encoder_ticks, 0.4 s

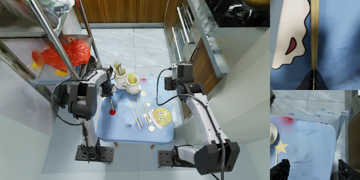R joints 9 75 68 -39 0 -1, 367 -171 223, 68 11 -72, 16 -99 0, 59. L joints -4 113 79 -57 3 -24, 352 193 27, -3 -6 -100, 33 -94 5, 4. Camera -102 19 869, 52 1 -85, 5 -100 2
2148,2901,2827,1601,2044,2039,59,1998,3331,2948,1395,2086,1776,4

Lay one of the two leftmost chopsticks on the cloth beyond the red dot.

2148,2901,2827,1601,2044,2039,60,2002,3355,2939,1408,2079,1785,0
